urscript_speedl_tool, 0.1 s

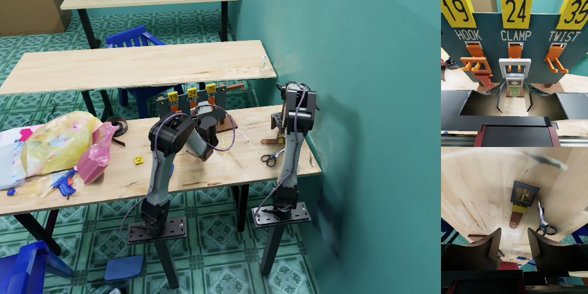R 257 912 976, 2 99 12, 24 11 -96, 64. L -103 836 979, -35 -2 93, 94 -1 35, 38. Camera 974, 0 72 70, 100 0 0

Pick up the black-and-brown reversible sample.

speedl(in_tool([0.000, 0.000, 0.000, 0.00, 0.00, 0.00]), a=5) # right
rq_move(66) # right
speedl(in_tool([-0.005, 0.002, 0.002, 0.00, 0.00, 0.00]), a=5) # left
rq_move(184) # left
